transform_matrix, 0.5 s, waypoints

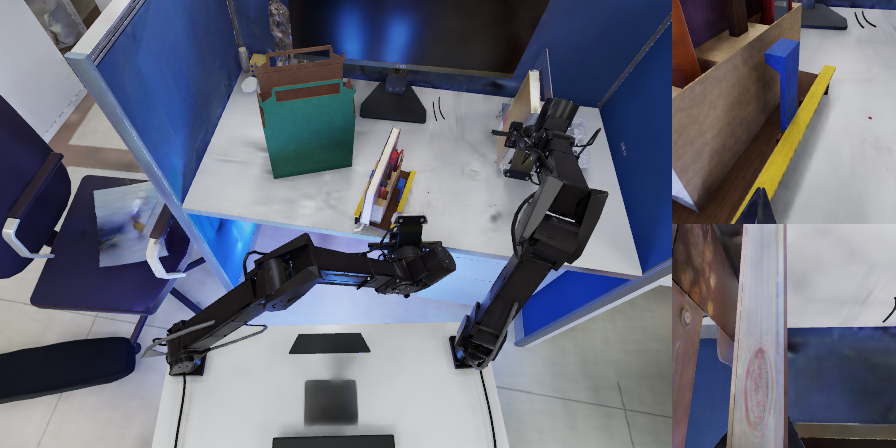R 501 -494 151, 74 -19 -64, 25 97 1, 19. L 296 -179 63, 97 1 -26, 1 -100 -1, 0. Camera -164 0 858, 50 -2 -86, -3 -100 1
right matrix: -0.619 0.254 0.743 0.501 0.167 0.967 -0.192 -0.494 -0.767 0.005 -0.641 0.151; gripper: 0.019
left matrix: 0.259 0.009 0.966 0.296 -0.004 -1.000 0.011 -0.179 0.966 -0.006 -0.259 0.063; gripper: 0.000

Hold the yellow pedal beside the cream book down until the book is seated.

right matrix: -0.574 0.210 0.791 0.497 0.090 0.977 -0.194 -0.487 -0.814 -0.041 -0.580 0.252; gripper: 0.000
left matrix: 0.226 0.054 0.973 0.298 0.002 -0.998 0.055 -0.170 0.974 -0.010 -0.226 0.066
